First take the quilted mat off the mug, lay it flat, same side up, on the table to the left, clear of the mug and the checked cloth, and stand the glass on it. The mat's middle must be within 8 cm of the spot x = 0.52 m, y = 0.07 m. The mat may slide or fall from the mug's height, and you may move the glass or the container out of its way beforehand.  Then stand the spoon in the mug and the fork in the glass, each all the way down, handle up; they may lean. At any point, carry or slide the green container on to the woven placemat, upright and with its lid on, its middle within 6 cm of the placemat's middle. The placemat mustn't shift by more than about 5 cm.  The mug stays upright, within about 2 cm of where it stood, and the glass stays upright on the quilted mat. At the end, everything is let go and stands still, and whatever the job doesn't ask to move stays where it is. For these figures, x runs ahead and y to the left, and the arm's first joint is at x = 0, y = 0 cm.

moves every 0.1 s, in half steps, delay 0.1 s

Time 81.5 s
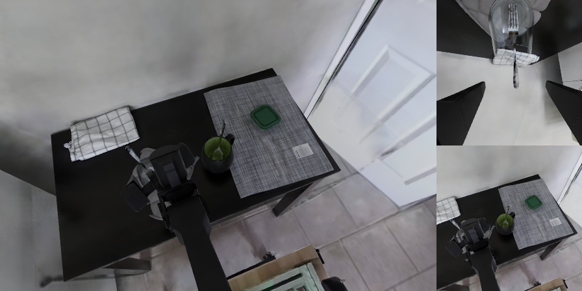C562 R450649316441555559429501429087

hold
hold
hold
hold
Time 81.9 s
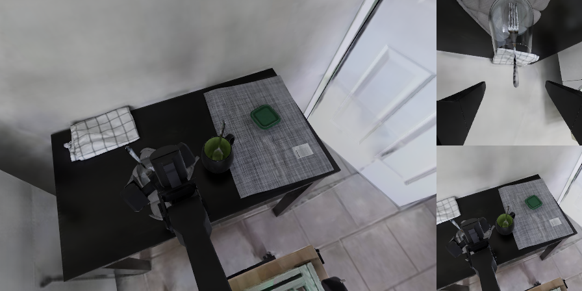C562 R450648315441555559429501429086

hold
hold
hold
hold
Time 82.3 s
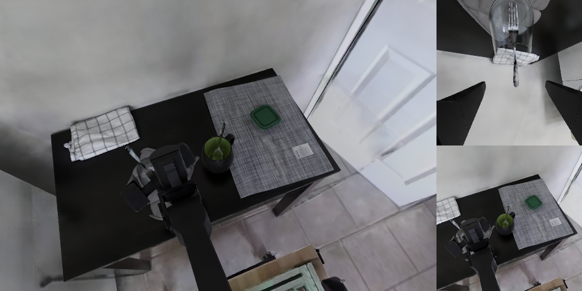C562 R450648316441555560429501429086

hold
hold
hold
hold
